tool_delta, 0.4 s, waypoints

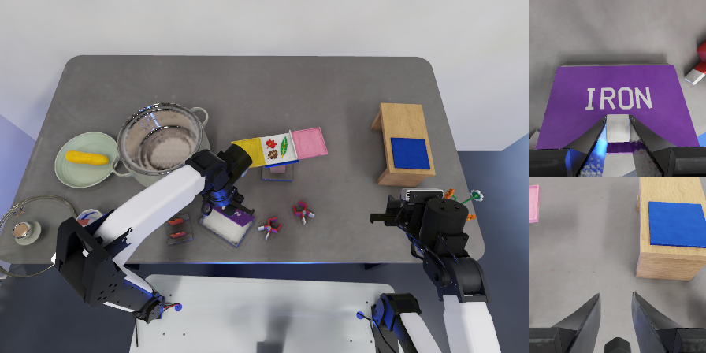R 306 654 238, 0 64 77, 100 0 0, 24. L -99 751 253, 2 100 3, 85 0 -53, 16. Camera 855, 0 91 41, 100 0 0

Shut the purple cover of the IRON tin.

R500500500500500500501 L464500529500502500484
